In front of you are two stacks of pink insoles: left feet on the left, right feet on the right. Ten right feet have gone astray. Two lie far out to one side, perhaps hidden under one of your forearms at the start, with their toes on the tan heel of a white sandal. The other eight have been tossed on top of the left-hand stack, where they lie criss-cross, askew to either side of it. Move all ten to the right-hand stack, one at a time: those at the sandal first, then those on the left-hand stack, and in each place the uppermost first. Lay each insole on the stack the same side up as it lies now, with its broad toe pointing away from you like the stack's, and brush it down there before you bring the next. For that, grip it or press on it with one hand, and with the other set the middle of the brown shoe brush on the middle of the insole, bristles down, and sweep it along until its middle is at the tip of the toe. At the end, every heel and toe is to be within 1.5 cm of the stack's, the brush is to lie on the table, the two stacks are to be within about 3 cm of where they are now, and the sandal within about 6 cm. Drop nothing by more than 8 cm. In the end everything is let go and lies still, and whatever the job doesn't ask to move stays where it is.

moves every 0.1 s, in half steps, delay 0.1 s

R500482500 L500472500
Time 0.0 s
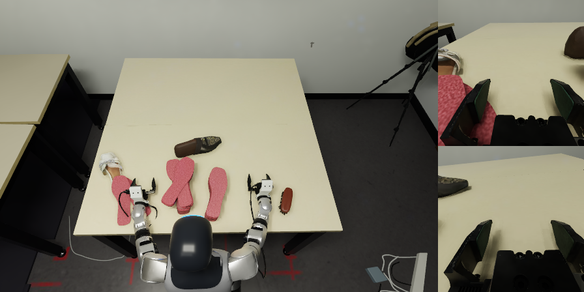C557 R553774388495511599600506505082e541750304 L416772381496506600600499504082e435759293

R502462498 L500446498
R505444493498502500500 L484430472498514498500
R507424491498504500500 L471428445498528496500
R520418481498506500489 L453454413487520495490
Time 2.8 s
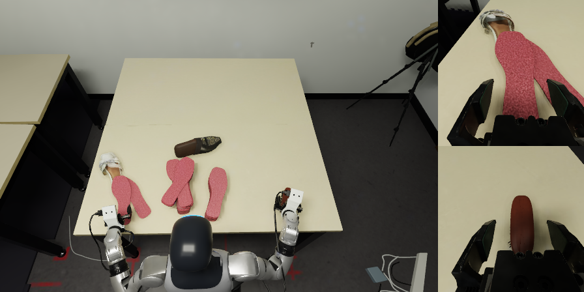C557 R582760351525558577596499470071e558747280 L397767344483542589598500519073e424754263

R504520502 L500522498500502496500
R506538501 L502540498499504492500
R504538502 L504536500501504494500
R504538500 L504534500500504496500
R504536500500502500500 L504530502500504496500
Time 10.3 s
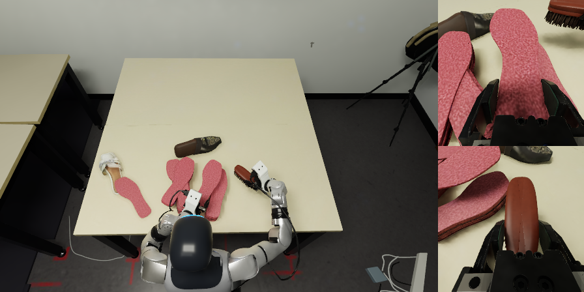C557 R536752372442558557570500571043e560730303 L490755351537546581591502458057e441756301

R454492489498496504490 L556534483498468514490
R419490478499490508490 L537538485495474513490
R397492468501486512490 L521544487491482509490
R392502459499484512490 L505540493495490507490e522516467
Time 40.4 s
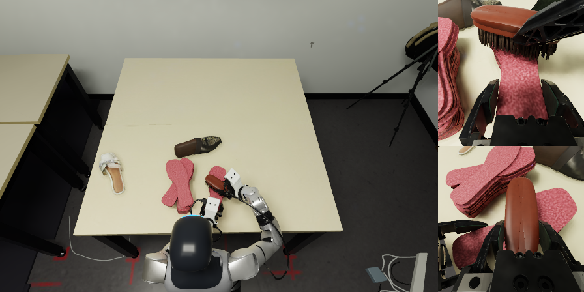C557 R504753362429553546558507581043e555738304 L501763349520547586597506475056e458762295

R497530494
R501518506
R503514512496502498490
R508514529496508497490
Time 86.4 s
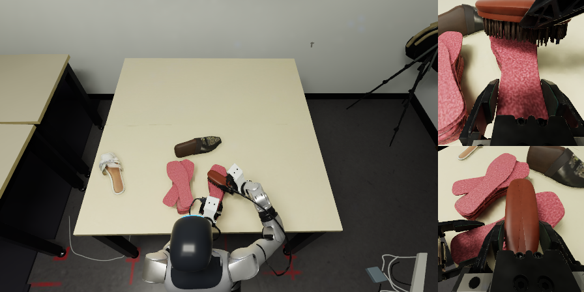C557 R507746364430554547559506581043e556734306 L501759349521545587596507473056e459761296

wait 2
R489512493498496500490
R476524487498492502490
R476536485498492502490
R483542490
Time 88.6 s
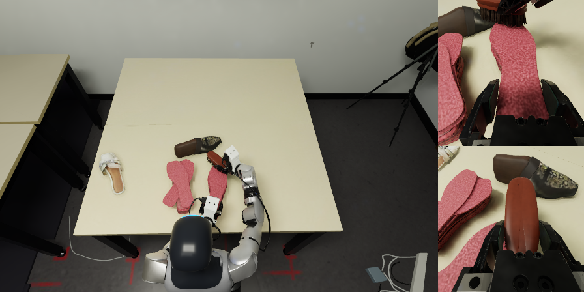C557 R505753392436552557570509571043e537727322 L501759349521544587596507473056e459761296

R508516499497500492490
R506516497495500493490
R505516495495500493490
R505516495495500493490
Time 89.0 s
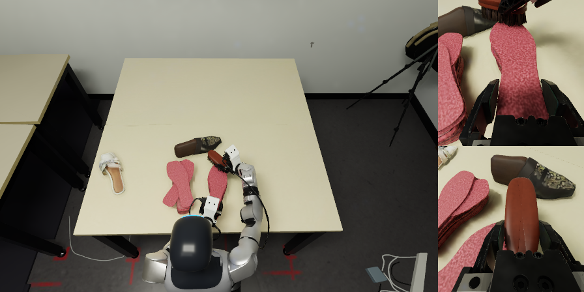C557 R506753393436552557570509571043e536726322 L501759349521544587596507473056e459761296

R503514496497500494490
R504512498
R504510498
R504510498
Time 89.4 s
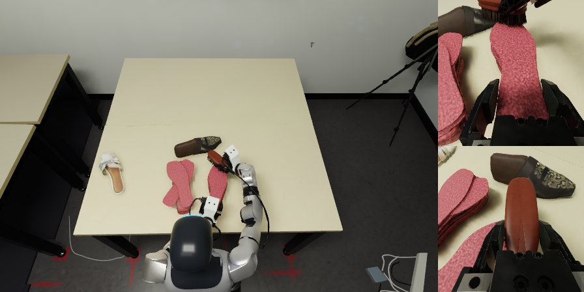C557 R505753393436552557570508571043e536726322 L501759349521544587596507473056e459761296

R504508498
R504508498
R504506498
R504506498
R504506498
R502504500
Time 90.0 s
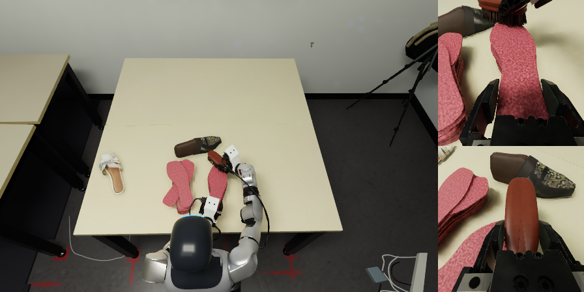C557 R506754393437553557570507571043e536726322 L501759349521544587596507473056e459761296

R502504500
R502504500
hold
R500478498
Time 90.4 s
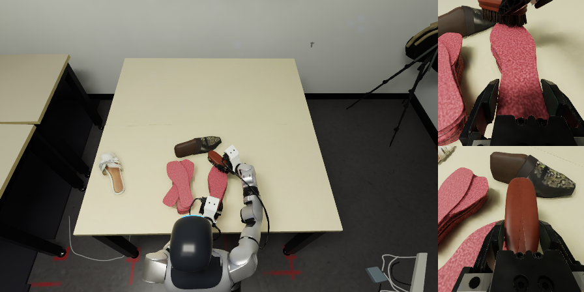C557 R506754393437553557570507571043e536726322 L501759349522544587596507473056e459761296

R500452498
R522436479500500498490 L500500500500500500514
R538422467506496499490 L500498500
R563428452512492501490 L500488504504502500500
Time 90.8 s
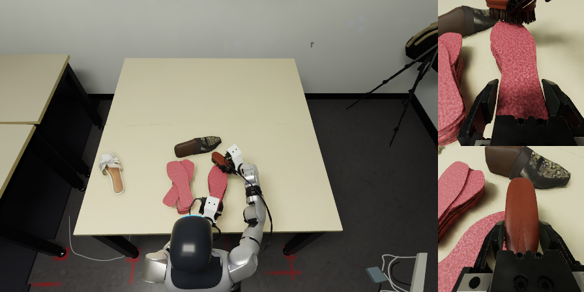C557 R512753390442560555573508568043e541725321 L501759349522544587596507473063e459761296

R564436444517488504490 L501478508506504497492
R569446441518488502490 L480468521510498497490e503498506
R564442444521488504490 L459464529509492495494e497498504
R546442460521488504490 L423472534511480495512
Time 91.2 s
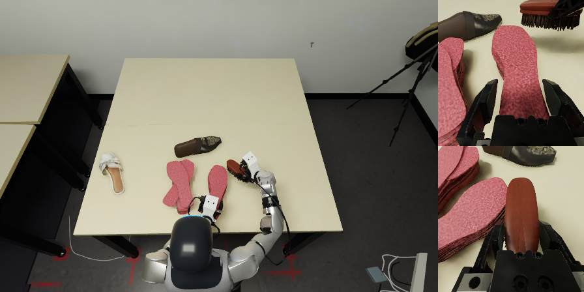C557 R529751378446564554573505568043e555726311 L500756351523542588596506473060e458761297

R531444474521488506490 L403484530509472495512
R505444493521488508490 L396494527509466493507
R494450503519492508490 L404492524511464491500
R485454510519492508490 L412498523509462493500
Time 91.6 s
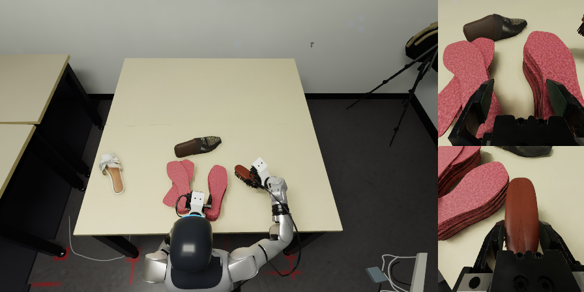C557 R537749372445564554572503570043e561725304 L484755355509538592599504488071e453762295

R487458510517494506490 L424500519507462493500
R489458511517494506490 L435506516505462493500
R489458511515494506490 L443514513504462498500
R491466509513496505490 L455512510502466500500
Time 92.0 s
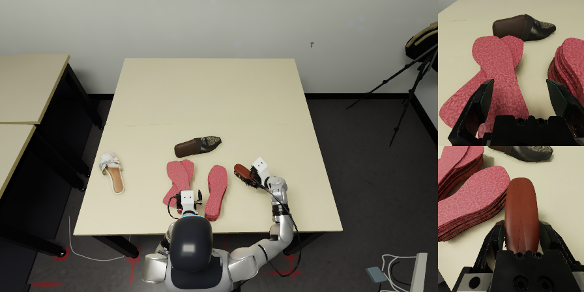C557 R536747372443561555570502571043e561725304 L472756358491535593600500509071e450763292

R495478505508498503490 L466510506502474500500
R498490502 L480504504502484500500
R498496500 L488502501502492500500e509502495
L494498501e510502497
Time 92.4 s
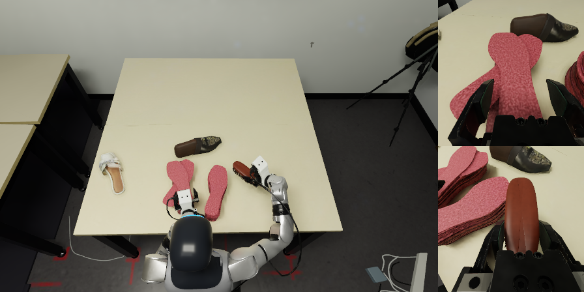C557 R535744373441557556569500572043e561725305 L468758359479535591597499523071e451764290

L494496501
L494494503
L496496500
L498496500
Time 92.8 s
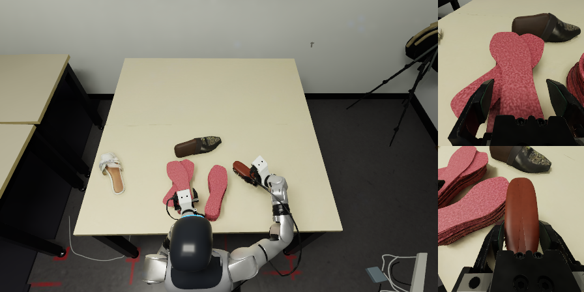C557 R535744373441557557569500572043e561725304 L467758359478535591597499524071e452764290

hold
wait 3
L500512500496498500500
L500522502494496501500
L502530502494496501500
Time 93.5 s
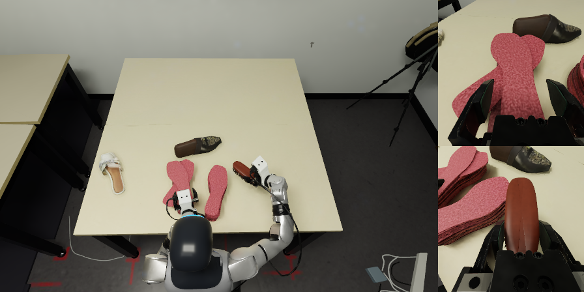C557 R535744373441557557569500572043e561725304 L467759359477535591597500525071e452764290

L502528500496496500500
L502522500496498500500
L502520500
L502520500
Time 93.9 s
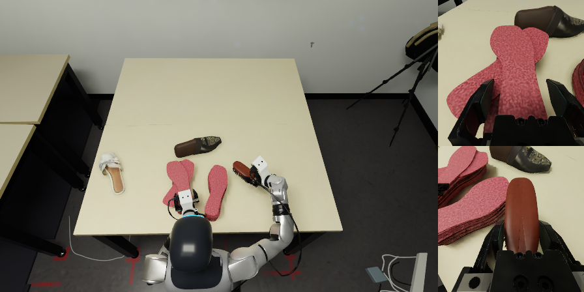C557 R535744373441557557569500572043e561725304 L467762359475537590596500526071e452764289

L500522498
L500518498
L500510500500498500472
L502506500498498500472
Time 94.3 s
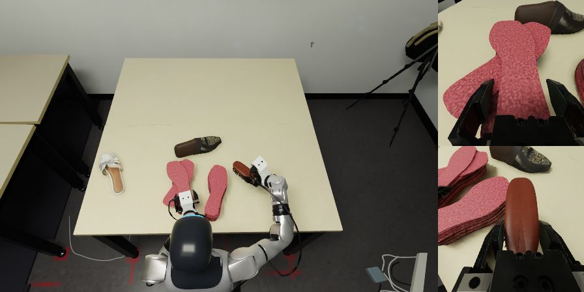C557 R535744373441557557569500572043e561725304 L467765359475537589596500527066e451765288

L502506498498500500483
L502506498498502498487
L502506498498502500487
L502506498498502498487
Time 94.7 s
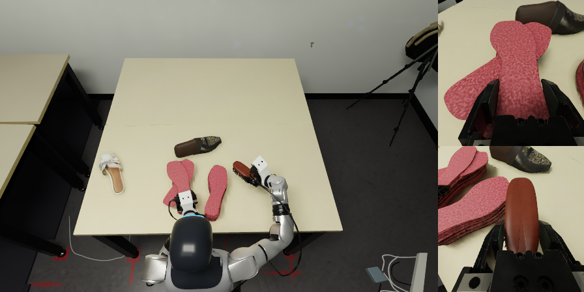C557 R535744373441557557569500572043e561725304 L467765359474537589596501527057e452765288

L502504498
L502504500
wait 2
L502478502500508500490
L502452502500516500490
L506434501500526502490
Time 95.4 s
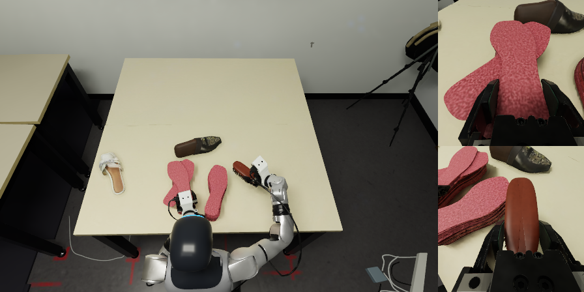C557 R535744373441557557569500572043e561725304 L467764359478538590597500524057e451764288

L506426501502528502490
L520450496500532504490
L527472491500532504490
L533486488498534504490
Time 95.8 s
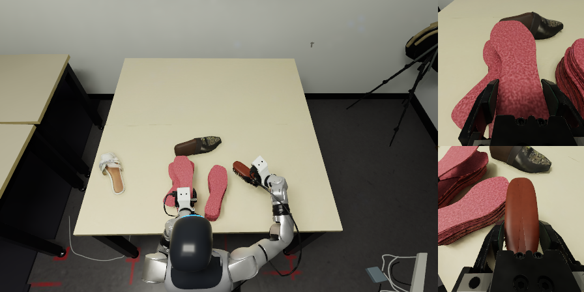C557 R535744373441557557569500572043e561725304 L470755359494539592600501506057e451763294

L535486488500534504490
L535484488500536504490
L535486488500534504490e464486520
R486496498498498500490 L537484487500534502490e459482523
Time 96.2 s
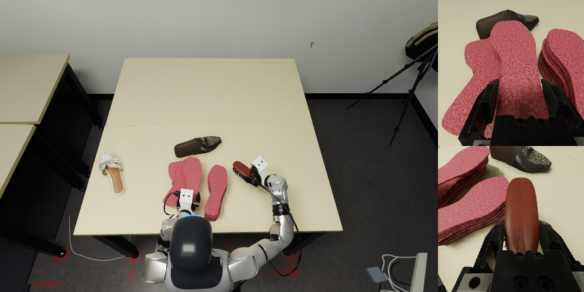C557 R535744373441557557569500572043e561725304 L476754356513541590599504484057e449762295

R469492494498496502490 L541488487500536500490
R442488487498492504490 L558492483498532500490
R423488481499488506490 L570494481498526502490
R412492472499486508490 L584498482498506504490e555496523
